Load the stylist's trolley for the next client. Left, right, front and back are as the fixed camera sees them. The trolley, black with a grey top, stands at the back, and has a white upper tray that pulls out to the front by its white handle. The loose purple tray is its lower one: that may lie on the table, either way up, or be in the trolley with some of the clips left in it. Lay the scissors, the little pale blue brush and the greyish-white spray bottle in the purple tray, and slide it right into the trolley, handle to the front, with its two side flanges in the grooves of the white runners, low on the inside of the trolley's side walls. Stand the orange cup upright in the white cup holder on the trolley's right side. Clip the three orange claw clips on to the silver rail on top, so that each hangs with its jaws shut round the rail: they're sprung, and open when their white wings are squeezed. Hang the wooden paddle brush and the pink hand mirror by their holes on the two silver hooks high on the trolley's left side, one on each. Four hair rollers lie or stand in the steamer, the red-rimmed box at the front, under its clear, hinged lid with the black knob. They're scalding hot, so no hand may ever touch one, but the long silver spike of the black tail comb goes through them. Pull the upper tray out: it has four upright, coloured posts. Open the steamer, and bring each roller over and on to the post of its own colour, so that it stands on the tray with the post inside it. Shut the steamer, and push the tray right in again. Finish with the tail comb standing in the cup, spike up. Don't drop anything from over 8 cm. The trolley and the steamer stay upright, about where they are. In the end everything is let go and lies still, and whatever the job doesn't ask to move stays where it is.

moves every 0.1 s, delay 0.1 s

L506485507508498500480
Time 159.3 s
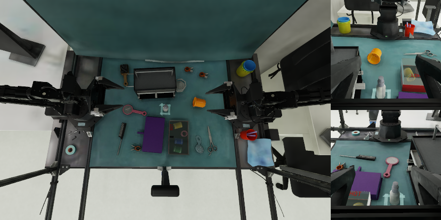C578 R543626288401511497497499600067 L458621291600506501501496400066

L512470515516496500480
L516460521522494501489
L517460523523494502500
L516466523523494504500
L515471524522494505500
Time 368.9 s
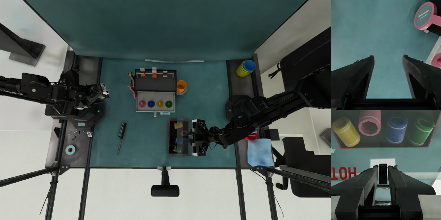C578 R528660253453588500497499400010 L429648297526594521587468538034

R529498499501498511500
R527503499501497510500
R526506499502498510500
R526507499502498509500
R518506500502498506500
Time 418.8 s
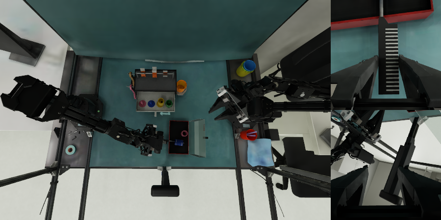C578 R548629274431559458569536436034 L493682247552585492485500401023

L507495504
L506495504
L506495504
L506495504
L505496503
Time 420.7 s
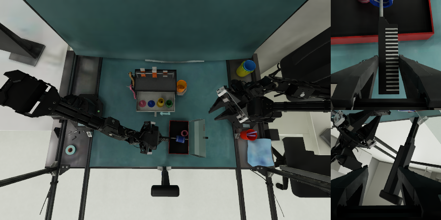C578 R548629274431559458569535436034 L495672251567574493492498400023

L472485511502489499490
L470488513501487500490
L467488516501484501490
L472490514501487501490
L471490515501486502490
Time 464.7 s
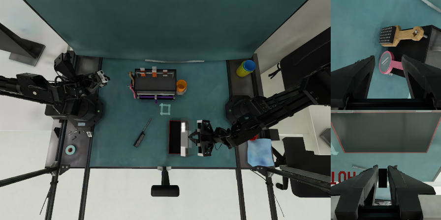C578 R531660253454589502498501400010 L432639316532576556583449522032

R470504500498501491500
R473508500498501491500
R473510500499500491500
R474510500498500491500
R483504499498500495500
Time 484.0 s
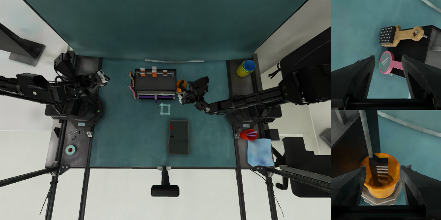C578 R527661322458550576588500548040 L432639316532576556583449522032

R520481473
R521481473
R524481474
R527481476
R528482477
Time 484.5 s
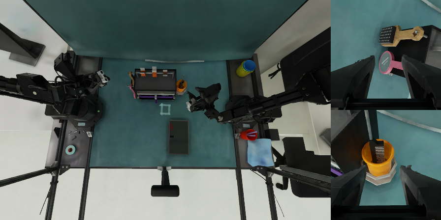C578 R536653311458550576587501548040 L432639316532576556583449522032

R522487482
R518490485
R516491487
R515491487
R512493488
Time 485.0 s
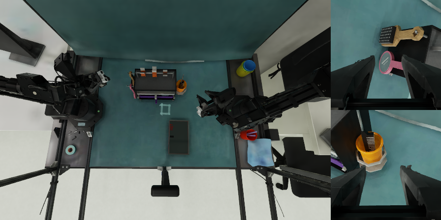C578 R545647304458550576588502548040 L432639316532576556583449522032

R510495490
R508497492
R506497493
R506497493
R505497492
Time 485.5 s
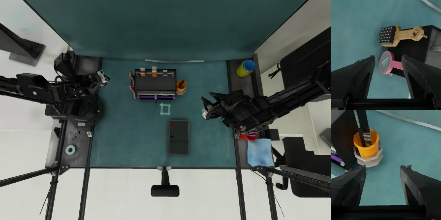C578 R549645302458550576588502548040 L432639316532576556583449522032

R505497492
R503498493
R501499495
R500500497
R499501497
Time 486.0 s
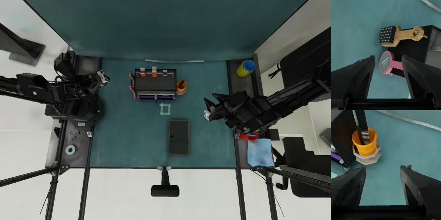C578 R552644300458550576588501548040 L432639316532576556583449522032

R498501497
R498501497
R499500498
R499501498
hold
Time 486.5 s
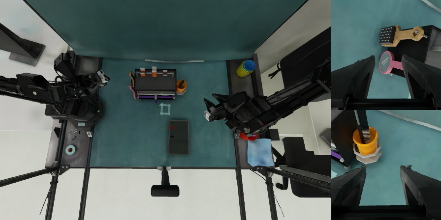C578 R551644300457550575587500549040 L432639316532576556583449522032

hold
hold
hold
hold
hold
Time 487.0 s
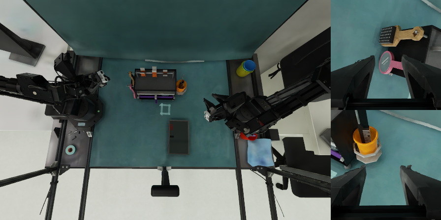C578 R551644299457550575587500549040 L432639316532576556583449522032

hold
hold
hold
hold
hold
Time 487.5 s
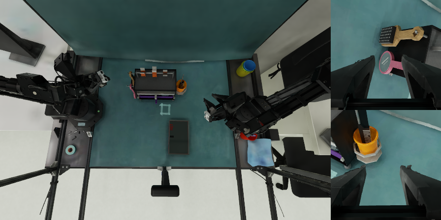C578 R551644299457550575587500549040 L432639316532576556583449522032

hold
hold
hold
hold
hold
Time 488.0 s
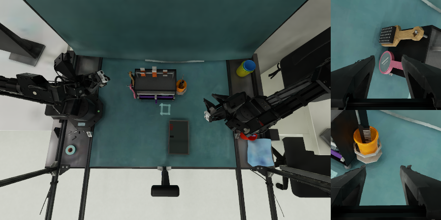C578 R551644299457550575587500549040 L432639316532576556583449522032

done
